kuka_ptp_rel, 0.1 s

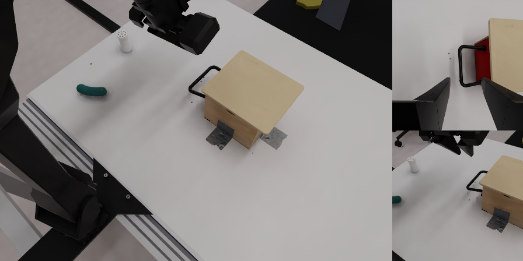R joints 18 98 81 -58 19 16, 364 60 151, 33 -23 -92, -5 -97 23, 39. Camera 82 -207 539, 34 30 -89, 65 -76 0

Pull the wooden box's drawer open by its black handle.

PTP_REL {A1 -0.01, A2 1.81, A3 0.57, A4 -0.41, A5 0.23, A6 0.14}
GRIP(38.2)
